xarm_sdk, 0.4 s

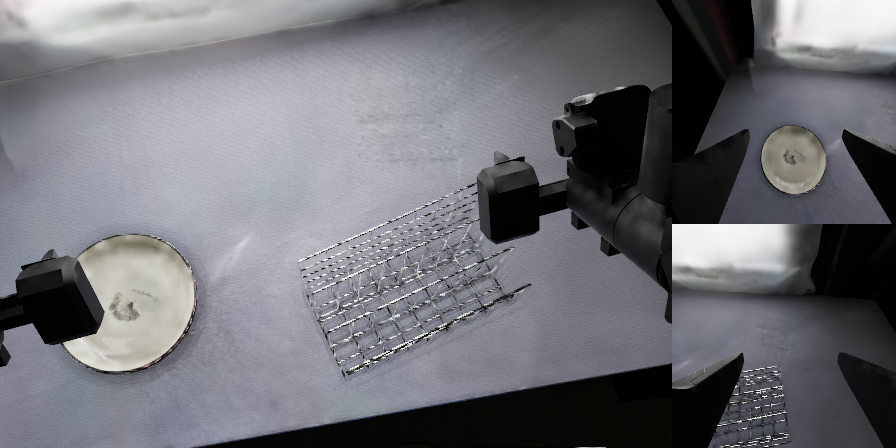R 350 -253 278, 77 1 -64, 2 -100 2, 86. L 351 243 277, 76 -2 -65, 2 -100 5, 86. Camera 150 -4 757, 34 -8 -94, -24 -97 0
right.set_servo_cartesian([350.2, -253.1, 278.0, 178.5, -50.5, 2.6])
right.set_gripper_position(848)
left.set_servo_cartesian([350.9, 242.8, 276.6, 175.7, -49.6, 4.2])
left.set_gripper_position(850)

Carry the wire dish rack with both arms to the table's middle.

right.set_servo_cartesian([346.2, -252.2, 268.9, 170.0, -48.4, 15.5])
right.set_gripper_position(850)
left.set_servo_cartesian([343.9, 218.7, 267.5, 164.6, -46.4, 17.1])
